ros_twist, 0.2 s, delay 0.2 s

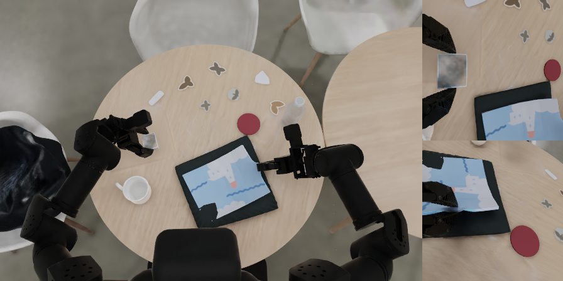R 423 -200 104, 16 55 -82, 32 -81 -49, 9. L 506 200 123, 13 -40 -91, -95 -31 0, 63. Camera 75 -38 1427, 32 1 -95, 1 -100 -1

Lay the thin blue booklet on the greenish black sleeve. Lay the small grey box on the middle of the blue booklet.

right_twist: {linear: {x: 0.002, y: -0.010, z: -0.073}, angular: {x: -0.12, y: -0.03, z: -0.02}}
right_gripper: {position: 0.000}
left_twist: {linear: {x: 0.000, y: 0.000, z: 0.000}, angular: {x: 0.00, y: 0.00, z: 0.00}}
left_gripper: {position: 0.022}
